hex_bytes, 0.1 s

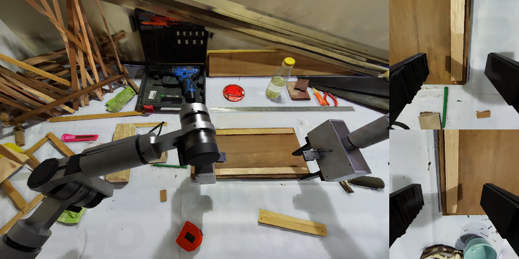R 346 536 174, -15 99 0, -2 0 100, 72. L 43 537 169, 15 99 0, 3 0 -100, 72. Camera 611, 0 87 50, 100 0 0

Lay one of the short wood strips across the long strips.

8008008008008008000087697267DB7E28377F7000
